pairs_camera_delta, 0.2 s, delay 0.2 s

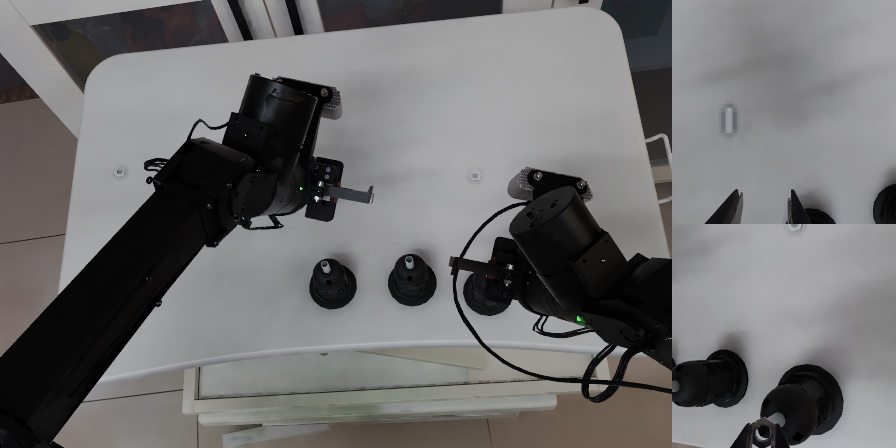R 167 46 798, -26 -6 96, 94 20 27, 11. L -30 -43 833, 24 -6 97, 95 20 -22, 26. Camera 849, -13 -40 -90

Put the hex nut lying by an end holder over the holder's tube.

R: position x=+0 y=+1 z=+3 rotation rx=+0.0 ry=+0.3 rz=-0.9 grip=-11 | L: position x=+0 y=+0 z=+0 grip=+1
